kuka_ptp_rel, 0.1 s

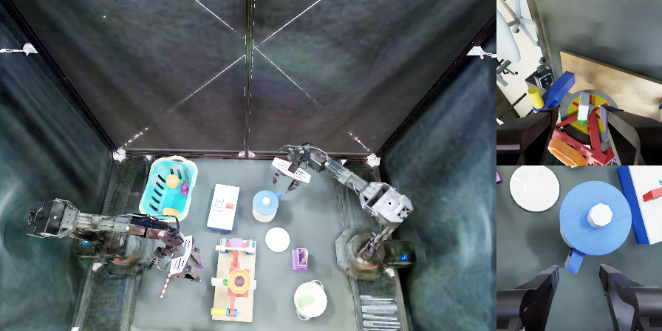R joints -47 8 6 23 77 62, 222 -138 158, -26 27 -93, 42 89 14, 43. L joints 1 -22 44 -40 47 -162, -103 156 161, -47 -42 -78, 86 -5 -50, 42. Camera -229 5 1247, 44 -1 -90, 2 -100 2

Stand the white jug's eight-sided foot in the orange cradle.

R: PTP_REL {A1 -1.12, A2 0.27, A3 0.56, A4 1.26, A5 -0.12, A6 2.04}
R: GRIP(44.3)
L: GRIP(43.4)
